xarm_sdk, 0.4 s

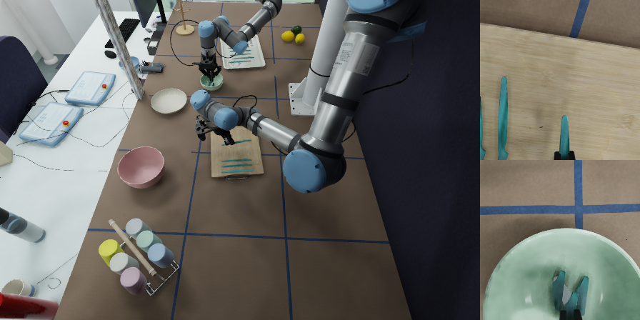R 584 -119 41, 0 -1 -100, 100 -1 0, 10. L 438 374 68, -35 -10 -93, 27 -96 0, 9. Camera 375 1115 994, 2 -57 -82, -100 -3 0
right.set_servo_cartesian([583.7, -119.1, 40.6, 179.9, 0.4, 89.3])
right.set_gripper_position(94)
left.set_servo_cartesian([437.9, 374.4, 67.5, 179.8, 21.2, 15.6])
left.set_gripper_position(87)

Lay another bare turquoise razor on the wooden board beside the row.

right.set_servo_cartesian([584.7, -118.3, 41.1, 179.9, 0.4, 89.2])
right.set_gripper_position(1)
left.set_servo_cartesian([440.4, 417.6, 62.3, 179.8, 21.8, 5.9])
left.set_gripper_position(0)
